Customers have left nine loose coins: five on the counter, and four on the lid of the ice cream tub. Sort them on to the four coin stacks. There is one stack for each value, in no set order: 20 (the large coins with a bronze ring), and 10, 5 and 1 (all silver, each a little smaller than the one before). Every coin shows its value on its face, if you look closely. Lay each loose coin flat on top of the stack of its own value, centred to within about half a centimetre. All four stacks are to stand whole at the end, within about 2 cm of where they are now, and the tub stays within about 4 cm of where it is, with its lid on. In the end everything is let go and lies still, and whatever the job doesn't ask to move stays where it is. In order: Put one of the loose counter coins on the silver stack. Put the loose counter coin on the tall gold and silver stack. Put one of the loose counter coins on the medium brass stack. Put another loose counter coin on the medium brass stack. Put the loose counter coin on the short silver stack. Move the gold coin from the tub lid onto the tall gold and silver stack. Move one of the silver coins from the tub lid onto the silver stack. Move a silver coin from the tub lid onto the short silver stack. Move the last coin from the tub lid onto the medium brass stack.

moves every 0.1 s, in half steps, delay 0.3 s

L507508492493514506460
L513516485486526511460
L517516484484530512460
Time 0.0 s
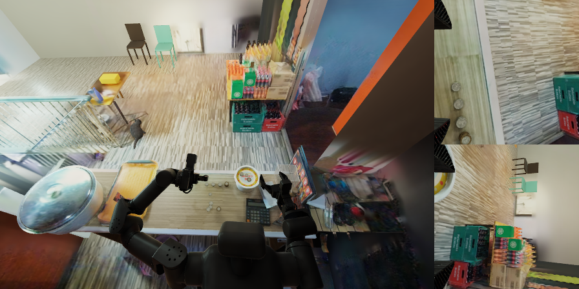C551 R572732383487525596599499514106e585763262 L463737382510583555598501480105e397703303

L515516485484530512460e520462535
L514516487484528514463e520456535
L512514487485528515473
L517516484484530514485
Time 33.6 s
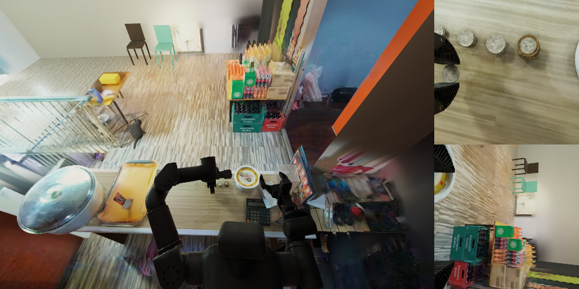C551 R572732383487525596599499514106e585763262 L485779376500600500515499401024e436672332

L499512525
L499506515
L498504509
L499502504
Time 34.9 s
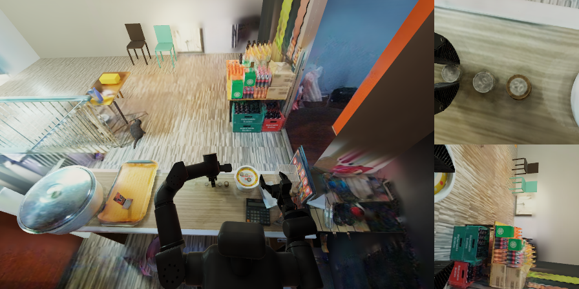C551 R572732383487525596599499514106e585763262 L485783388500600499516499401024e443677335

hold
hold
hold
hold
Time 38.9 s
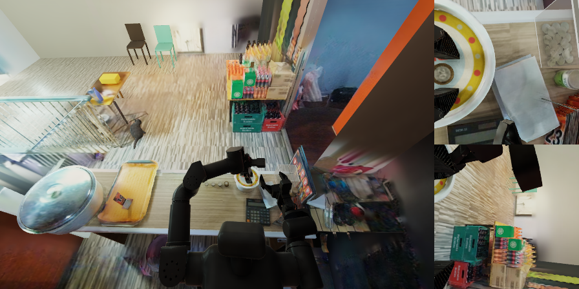C551 R572732383487525596599499514106e585763262 L549761384534594494482500402037e466681337

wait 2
L496494501500500500506
L496488501
L476474503500498500500
L456464505500496500500
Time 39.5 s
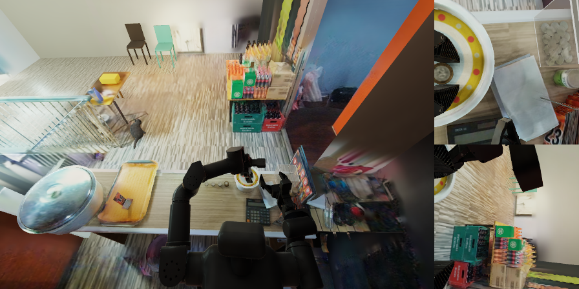C551 R572732383487525596599499514106e585763262 L549761384534594494481500402028e465680337

L424450510500492500500
L408444509500492500500
L396452512500492500500
L394466510500492500500
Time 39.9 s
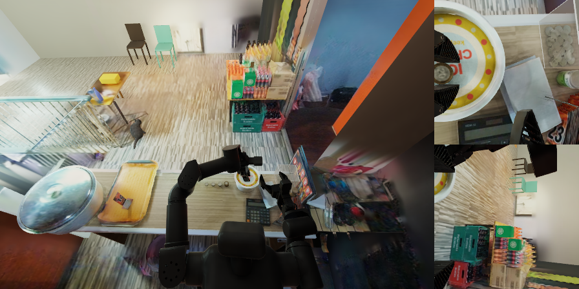C551 R572732383487525596599499514106e585763262 L542756385534594494483500401028e459677336

L411526507500492502500
L434576506500492502500
L456606495496494501500
L467606499498492500500
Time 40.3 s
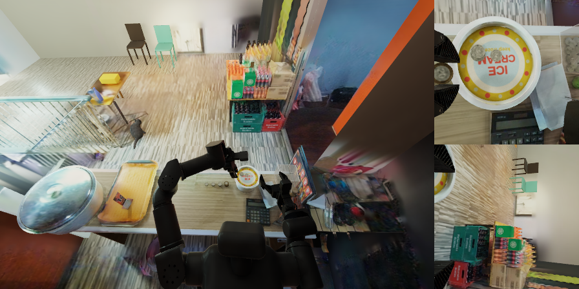C551 R572732383487525596599499514106e585763262 L522748387535594497490501401028e442673334

L481590496498492500500
L487574495498494500500
L491548498498496500500
L492534500498496500500
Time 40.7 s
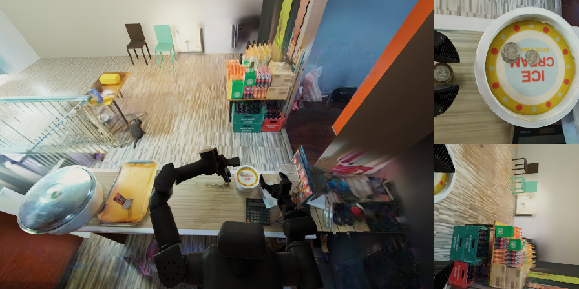C551 R572732383487525596599499514106e585763262 L513767388535594499495501400028e436681334

L497518503
L498512500
L498506502
L498504500
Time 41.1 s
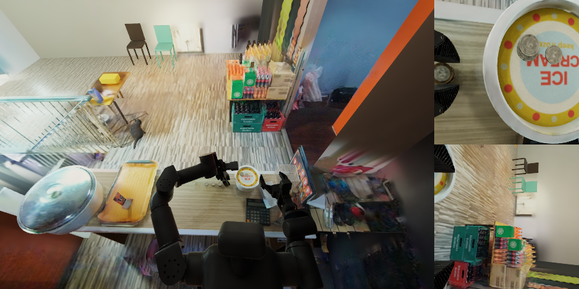C551 R572732383487525596599499514106e585763262 L512776388535594499498500400028e435686334

hold
hold
hold
L498506500
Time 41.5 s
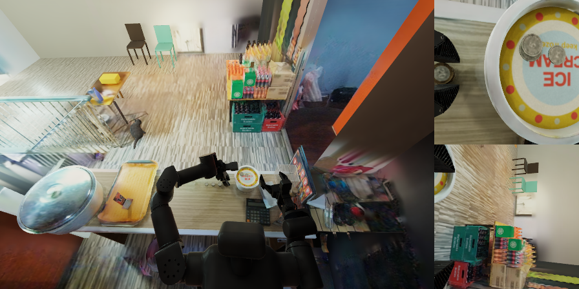C551 R572732383487525596599499514106e585763262 L512777388535594499498500400028e435687334

L500510498
L500508500
hold
L500502500500498500514
L500502500500498500508
L502500498500500500505
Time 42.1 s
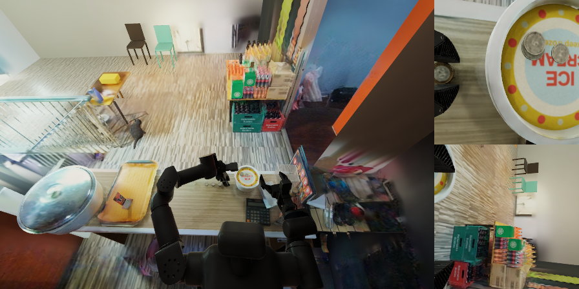C551 R572732383487525596599499514106e585763262 L512778387535594499499500400028e435688334

hold
hold
hold
L500490502
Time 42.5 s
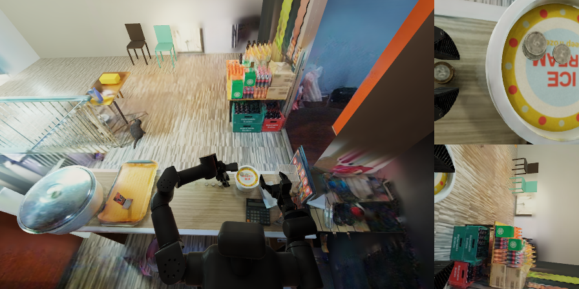C551 R572732383487525596599499514106e585763262 L512779387534594500499500400036e435688334

L500482502
L504462501
L506448501
L515424505501500496500
L520408506
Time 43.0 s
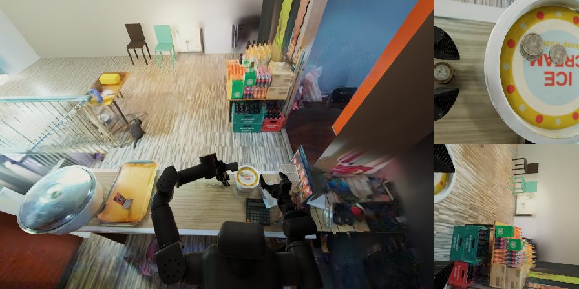C551 R572732383487525596599499514106e585763262 L512776387534594500499500400036e435686334

L531404510501500494500
L543406509501500494500
L566444513
L587476516501500496500
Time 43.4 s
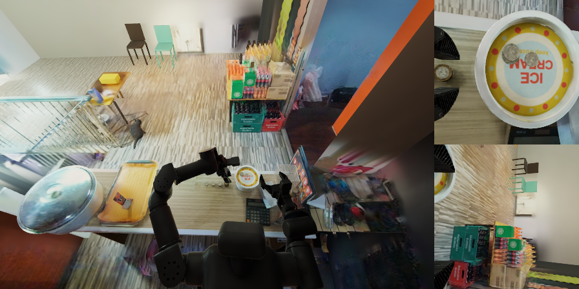C551 R572732383487525596599499514106e585763262 L515761388536593499499499400036e437680334

L592504511
L587514514499500496500
L572514511501500496500
L555512511501500496500
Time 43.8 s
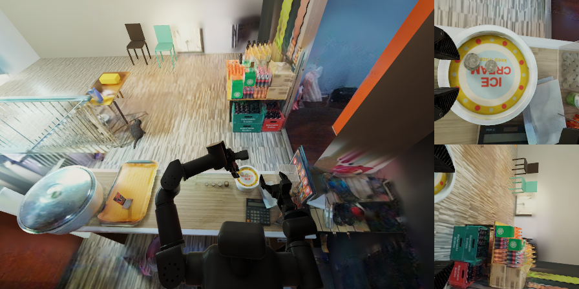C551 R572732383487525596599499514106e585763262 L529752390539592500499500400036e447676335

L537508509
L527508502499500496500
L517504503
L511502502
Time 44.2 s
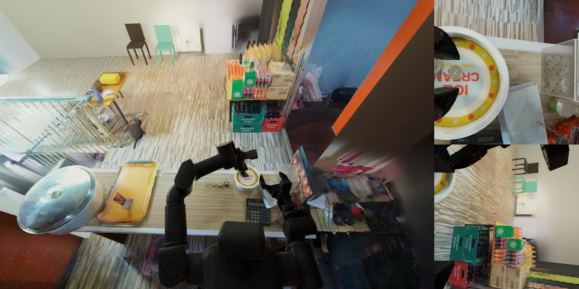C551 R572732383487525596599499514106e585763262 L542754393541591500499501400036e459679337

L506500501
hold
hold
hold
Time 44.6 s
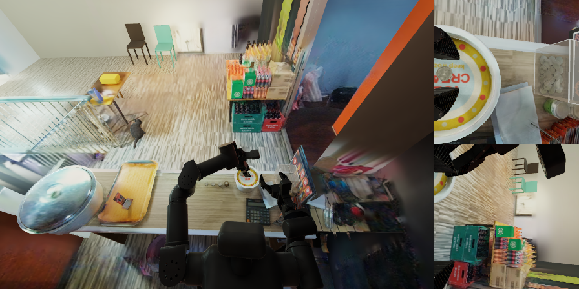C551 R572732383487525596599499514106e585763262 L545755393542591500499500400036e461681337

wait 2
L500514500
L498530500
L496530499
L496522499
L496512501
L496508501
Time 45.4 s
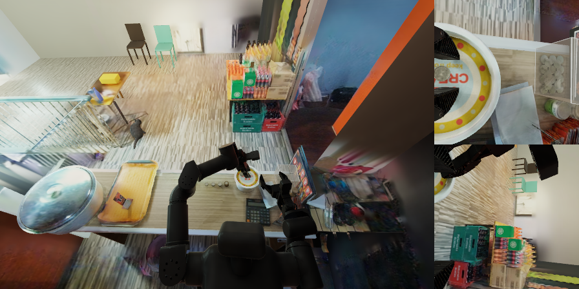C551 R572732383487525596599499514106e585763262 L546758393543590500499500400036e462682337

L497504503500500502480
L497504503500500502480
L498502500500500500485
L498502500500500500495
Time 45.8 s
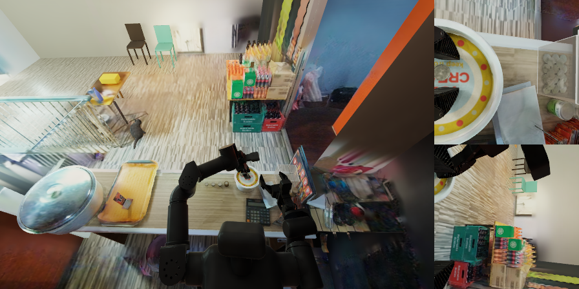C551 R572732383487525596599499514106e585763262 L546760393543590500499500400034e462684337

L496502501500500500495
L496502501500500500495
L496494501500500500505
L496488501
L476476501
L455468499
L424466500
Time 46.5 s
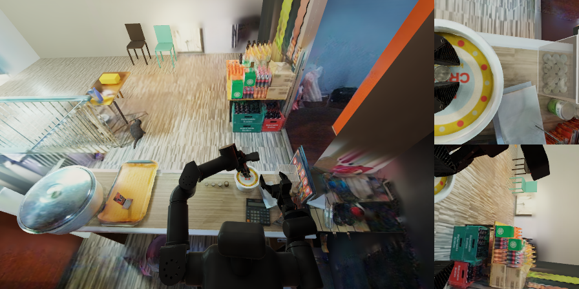C551 R572732383487525596599499514106e585763262 L546760393543590499498500400022e462684337

L407470493
L394486494
L396500491
L396522491
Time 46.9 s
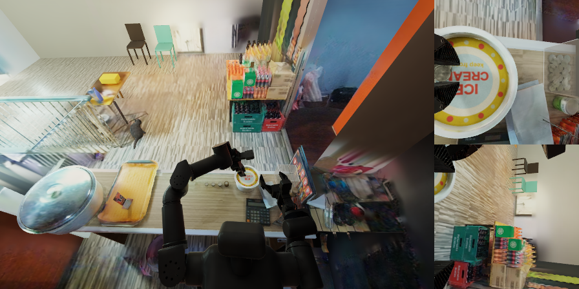C551 R572732383487525596599499514106e585763262 L535754392543590500498500400022e451680336

L400536493
L404550490
L406558489
L408562489
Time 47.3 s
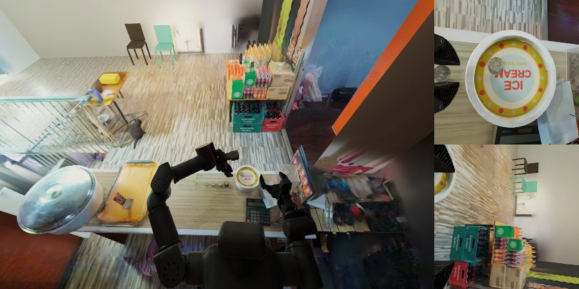C551 R572732383487525596599499514106e585763262 L514755391543590500498501400022e433679332

L408564489
L414564490
L420564490
L435552491
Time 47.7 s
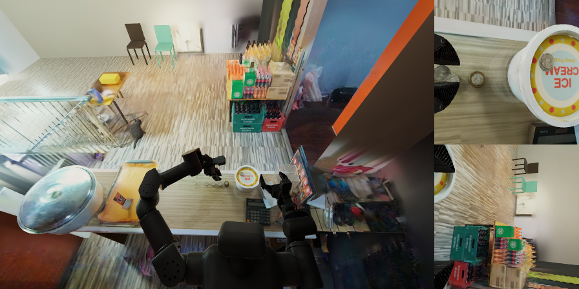C551 R572732383487525596599499514106e585763262 L495766390543590500498501400022e420683326

L445544493
L462530496
L472522496
L483512497
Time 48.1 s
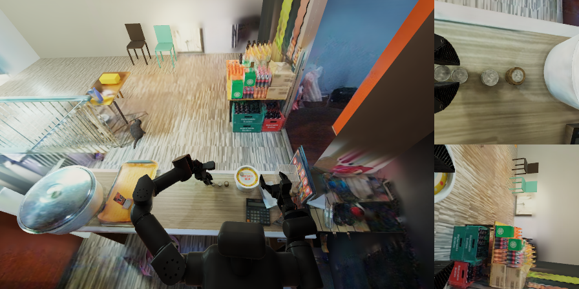C551 R572732383487525596599499514106e585763262 L481777389543590500498501400022e412688322

L487508499
L492506500
L494504499
L496504499
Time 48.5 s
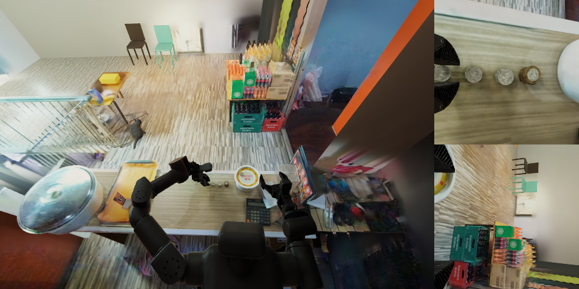C551 R572732383487525596599499514106e585763262 L477780389543590500498500400022e411690320

L496502499
L496502499
L496502499
L496502499
L496502499
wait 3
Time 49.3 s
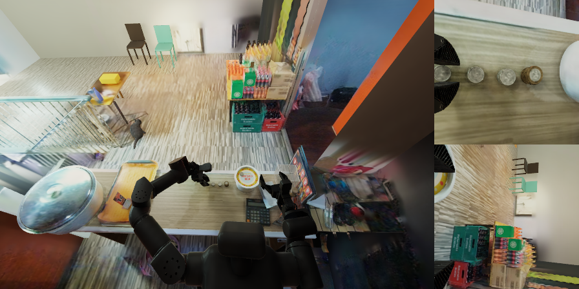C551 R572732383487525596599499514106e585763262 L476781389543590500498500400022e411690320

hold
L500504500
L500510502
L500508502
L502504500
L504500501500500502514
L504500501500500502510
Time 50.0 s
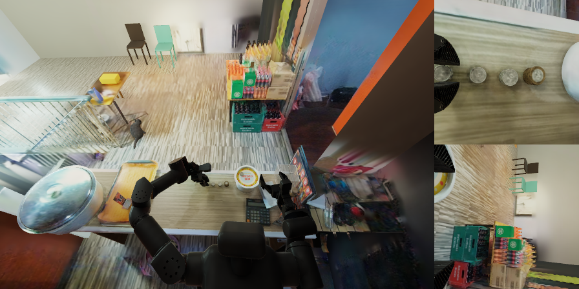C551 R572732383487525596599499514106e585763262 L476782389543590500499500400022e411690320

L504500499500500500507
hold
hold
hold
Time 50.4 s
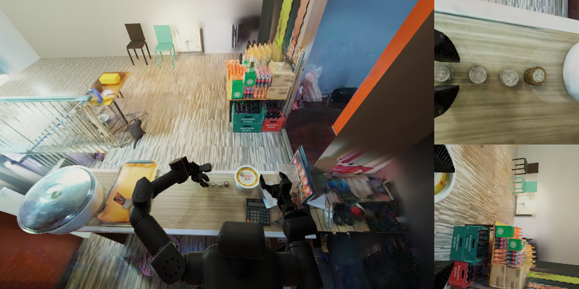C551 R572732383487525596599499514106e585763262 L476782389542591499499500400030e411690320

hold
L502492500
L502484500
L519468504500506500500
L540458506500512502500
L568442510502518502500
L580430512503520503500
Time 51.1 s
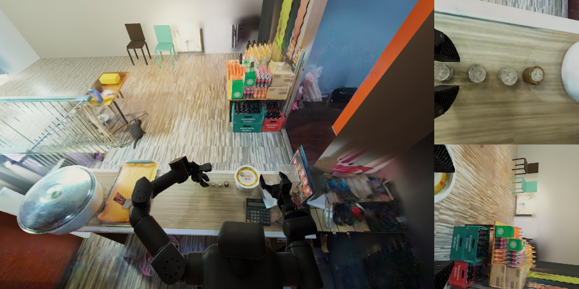C551 R572732383487525596599499514106e585763262 L476780388542591499498499400031e412689321

L587426514503520503500
L589426514505520503500
L588432512503520503500
L592436511502520502500
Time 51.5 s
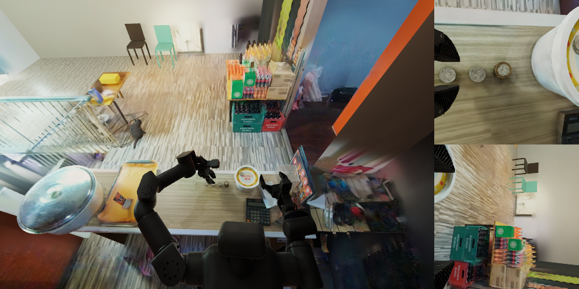C551 R572732383487525596599499514106e585763262 L489769389540592493486499401031e419685326

L599448514504520501500
L603458515503520503500
L603478513503522503500
L601494513502520502500
